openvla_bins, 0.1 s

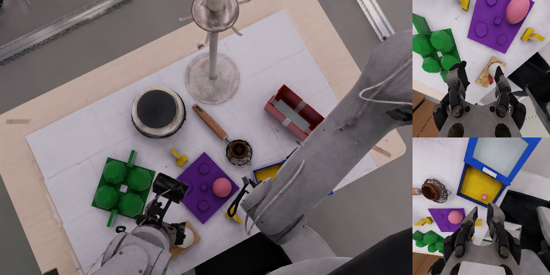R 156 139 941, 16 3 99, 68 72 -13, 20. L -87 189 913, 12 -10 99, 92 39 -7, 59. Camera 1024, 0 -18 -98

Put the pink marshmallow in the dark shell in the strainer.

128 130 129 127 127 130 42 128 128 128 128 128 128 127
